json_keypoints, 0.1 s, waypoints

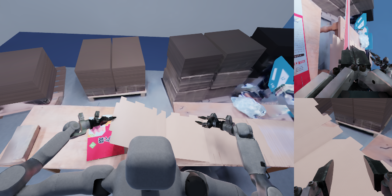R 459 -386 238, 52 68 -52, 79 -62 -2, 52. L 422 255 279, 54 -76 -36, -2 -43 90, 2. Camera -88 15 1165, 63 1 -78, 4 -100 2
{"right": {"points": [396.7, -467.8, 300.1, 431.1, -364.1, 238.9, 487.3, -408.4, 237.4]}, "left": {"points": [358.1, 346.5, 321.6, 422.2, 250.0, 288.5, 422.5, 259.6, 268.6]}}

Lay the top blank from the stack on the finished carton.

{"right": {"points": [404.3, -442.1, 304.2, 439.2, -339.7, 243.3, 490.5, -378.0, 241.9]}, "left": {"points": [356.3, 375.2, 359.8, 421.8, 283.0, 318.4, 422.1, 293.1, 301.2]}}
